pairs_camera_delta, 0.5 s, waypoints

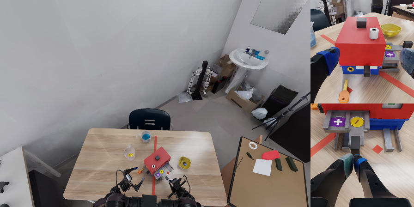R 104 569 1049, -55 -21 81, 78 -46 42, 0. L -105 494 1018, 78 -45 43, 62 59 -52, 80. Camera 1238, 1 -67 -74

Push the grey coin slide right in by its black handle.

R: position x=-29 y=-28 z=+24 rotation rx=-0.4 ry=+0.3 rz=-0.2 | L: position x=+0 y=+0 z=+0 rotation rx=-0.1 ry=+0.0 rz=+0.1
